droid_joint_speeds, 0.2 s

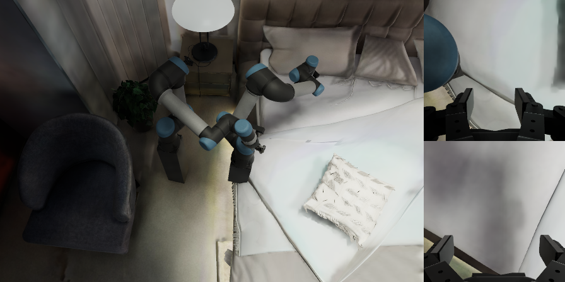R joints -220 -66 96 -120 -90 5, 556 -538 657, 0 1 -100, -71 -71 -1, 85. L joints 62 -91 101 -115 -75 259, -77 -313 862, 12 -34 -93, -29 -91 29, 42. Camera -804 -236 2303, 45 11 -89, 23 -97 0

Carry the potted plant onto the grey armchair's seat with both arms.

[0.00, 0.00, 0.00, 0.00, 0.00, 0.00, 0.00, 0.07, -0.52, 0.17, 0.68, -0.23, 0.05, 0.50]
